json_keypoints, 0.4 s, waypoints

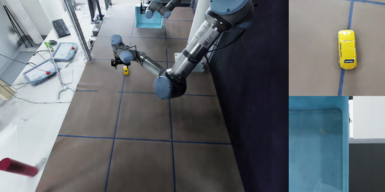R 395 -657 236, -1 -99 -17, -1 -17 99, 87. L 609 242 137, 2 -17 -99, -99 -12 0, 87. Camera 388 1143 1012, 2 -58 -81, -100 -4 0
{"right": {"points": [396.9, -538.5, 255.6, 395.4, -648.0, 183.0, 394.9, -665.7, 288.4]}, "left": {"points": [606.7, 261.9, 255.0, 555.8, 235.2, 136.7, 662.4, 248.3, 136.7]}}

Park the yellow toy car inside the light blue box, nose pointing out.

{"right": {"points": [397.0, -538.5, 255.6, 395.6, -648.0, 182.9, 395.0, -665.8, 288.5]}, "left": {"points": [605.2, 254.9, 254.7, 554.5, 228.5, 136.3, 661.4, 240.2, 136.7]}}
